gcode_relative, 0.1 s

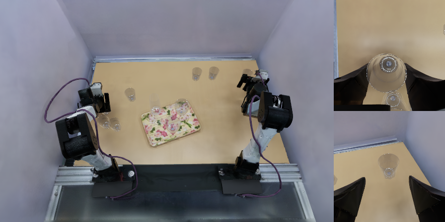R 493 -437 121, 97 -26 -4, -26 -97 0, 83. L 365 405 56, 70 5 -72, 6 -100 -1, 61. Camera -160 35 948, 48 1 -88, -1 -100 -1

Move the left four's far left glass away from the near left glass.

T1 G91 G1 X0.0 Y0.0 Z0.0 A0.0 B0.0 C0.0 S83.3
T2 G91 G1 X-0.7 Y-0.1 Z2.7 A-0.1 B0.4 C0.0 S19.9
